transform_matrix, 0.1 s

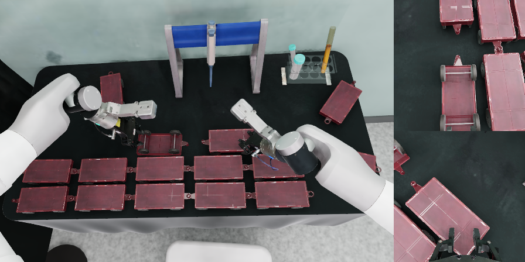R 467 -79 82, 47 35 -81, 70 -71 10, 30. L 466 261 74, 1 -36 -93, -100 -2 0, 31. Camera 142 2 886, 39 8 -92, 5 -100 -7
right matrix: 0.542 0.697 0.469 0.467 0.611 -0.710 0.350 -0.079 0.577 0.097 -0.811 0.082; gripper: 0.030
left matrix: 0.017 -1.000 0.007 0.466 -0.935 -0.018 -0.355 0.261 0.355 0.000 -0.935 0.074; gripper: 0.031

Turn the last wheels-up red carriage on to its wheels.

right matrix: 0.576 0.648 0.499 0.462 0.533 -0.760 0.372 -0.062 0.620 0.052 -0.783 0.082; gripper: 0.031
left matrix: 0.033 -0.999 0.011 0.465 -0.912 -0.034 -0.409 0.277 0.410 0.003 -0.912 0.072
